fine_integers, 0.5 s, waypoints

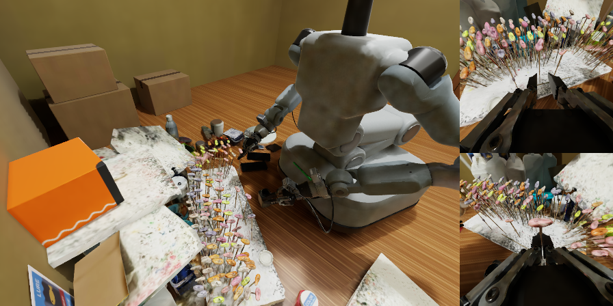R 292 -199 235, 80 25 -55, 30 -95 1, 3. L 288 72 204, 78 -41 -47, -47 -88 0, 22. Camera 642 532 890, -30 -73 -61, -92 38 0
29236,-19906,23528,-26161,-4125,-14101,307,28791,7240,20374,24283,-6059,14488,2189

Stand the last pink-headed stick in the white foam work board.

36532,-14451,22491,-26037,-4120,-14222,0,28789,7234,20378,24290,-6064,14478,2242
